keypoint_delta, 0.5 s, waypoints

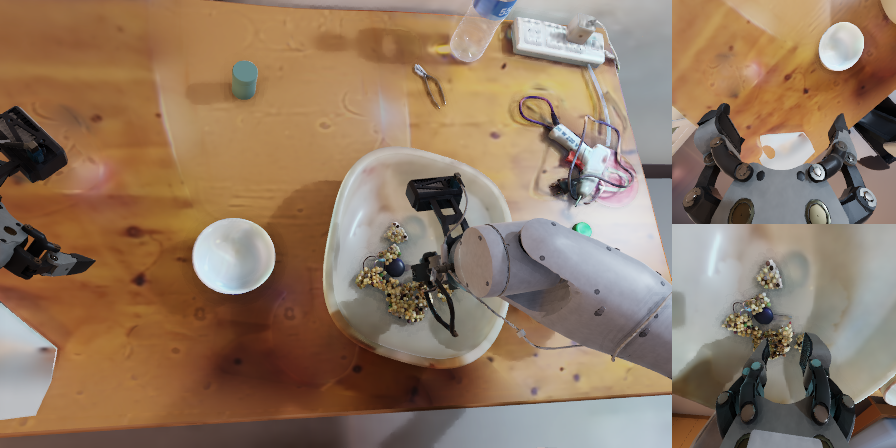R 292 819 250, -5 97 22, 98 0 20, 43. L -196 687 241, 37 82 44, 76 0 -65, 121. Camera 874, 17 92 35, 98 -18 0

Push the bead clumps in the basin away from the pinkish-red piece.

R495527500509502500500501492 L500500500500500500500500500
